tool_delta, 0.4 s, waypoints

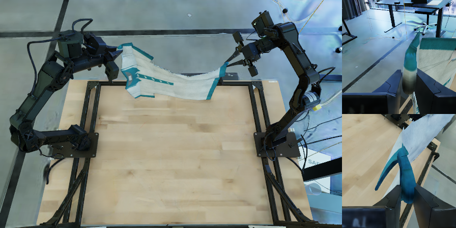R 245 709 555, -81 57 -15, -43 -39 82, 11. L -194 632 549, 71 33 62, 61 14 -78, 12. Camera 1049, 1 91 41, 100 -1 0

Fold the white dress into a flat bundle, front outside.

R499506497498501501489 L504495502499501501488
